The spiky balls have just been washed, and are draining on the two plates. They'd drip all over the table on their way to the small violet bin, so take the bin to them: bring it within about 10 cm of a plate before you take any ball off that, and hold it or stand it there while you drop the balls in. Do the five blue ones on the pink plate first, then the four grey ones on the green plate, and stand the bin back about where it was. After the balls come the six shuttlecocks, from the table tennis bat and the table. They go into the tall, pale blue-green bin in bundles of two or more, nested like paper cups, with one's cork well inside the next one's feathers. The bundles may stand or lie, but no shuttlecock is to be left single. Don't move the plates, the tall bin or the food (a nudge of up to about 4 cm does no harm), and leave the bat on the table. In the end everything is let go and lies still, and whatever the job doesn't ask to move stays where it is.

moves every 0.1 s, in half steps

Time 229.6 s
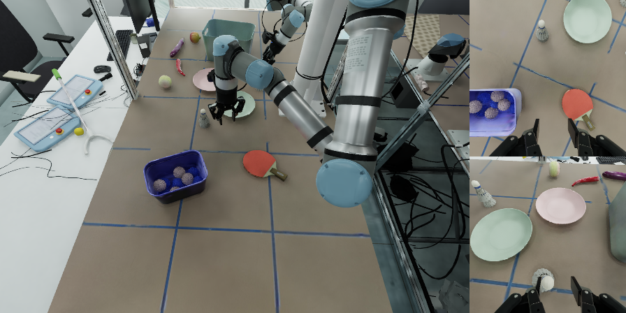C554 R543713564452588497492499600053 L493674418500600500594500535052

R585592471498464506500
R563568482498474504500
R542544490498484504500
R524526495500490502500
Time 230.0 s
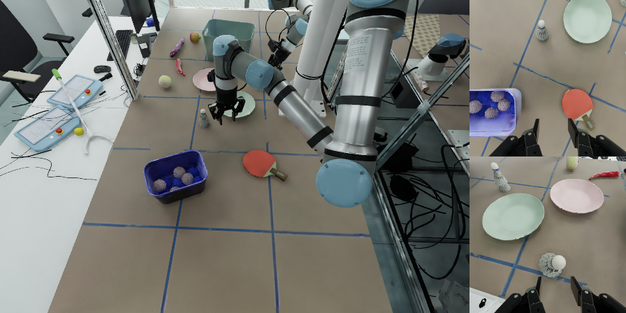C554 R551722561451587490480500598053 L493674418500600500594500535052

R514516499
R508508500
R504506502
R502504502
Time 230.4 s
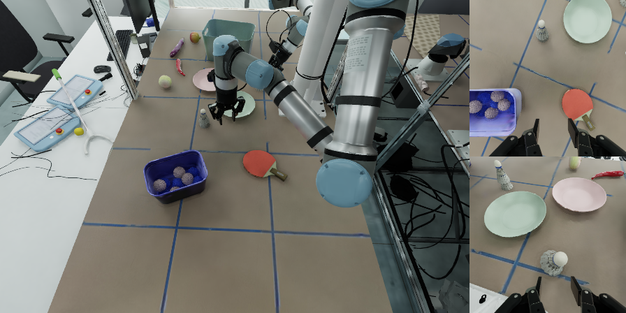C554 R552723561451587489478500598053 L493674418500600500594500535052

R502504502
hold
hold
hold
